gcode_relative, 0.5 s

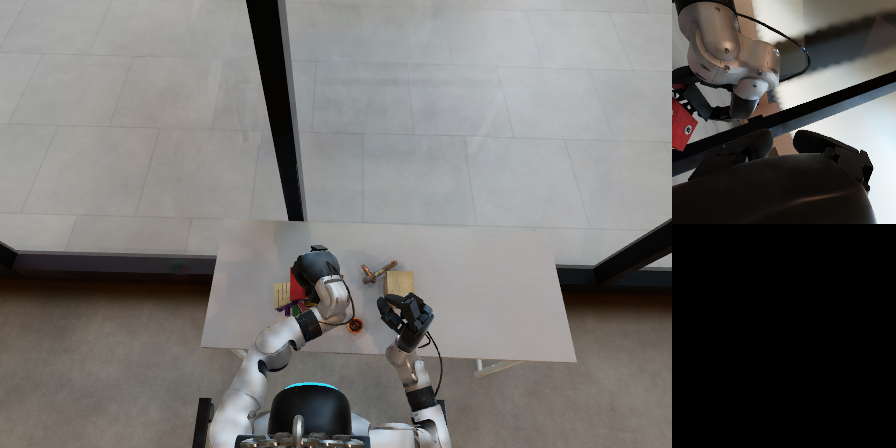R 274 -145 289, 62 73 29, 1 -38 92, 19, tips -20 75 128, -20 99 122, -51 43 53. L 353 13 186, 0 28 -96, 100 4 2, 83, tips 23 28 128, 23 121 127, 47 33 51. Camera 31 -30 1110, 45 -1 -89, 0 -100 2

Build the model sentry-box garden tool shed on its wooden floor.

T1 G91 G1 X0.0 Y0.0 Z0.0 A0.0 B0.0 C0.0 S24.8
T2 G91 G1 X-0.1 Y0.0 Z0.0 A0.0 B0.0 C0.0 S39.5
